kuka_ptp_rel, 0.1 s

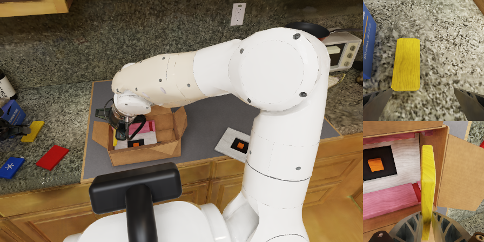R joints 66 -82 -49 -108 26 -8 26, 466 70 196, 50 30 -81, 0 94 34, 10. L joints -32 -29 55 -63 -98 33 -27, 599 455 87, 61 -20 -76, -22 -97 8, 71. Camera -118 -31 735, 71 -14 -69, -19 -98 0

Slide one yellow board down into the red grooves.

R: GRIP(0.0)
L: PTP_REL {A1 0.23, A2 -0.04, A3 0.01, A4 -0.06, A5 0.16, A6 -0.23, A7 0.75}
L: GRIP(71.7)
